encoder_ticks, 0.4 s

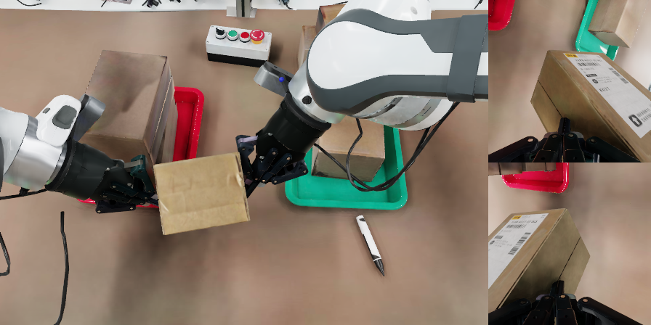R joints 52 4 -3 -124 49 128 15, 279 -7 267, -35 51 -79, -6 -85 -53, 1. L joints -47 -24 -4 -158 -76 149 -1, 260 128 263, -2 -71 -70, 24 -69 69, 0. Camera -8 -3 860, 49 0 -87, 0 -100 0
2643,2090,2014,632,2606,3502,2224,1,1512,1779,2006,250,1184,3745,2039,0

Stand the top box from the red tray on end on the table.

2629,2142,2016,626,2669,3452,2188,1,1483,1874,2020,280,1072,3704,2092,1
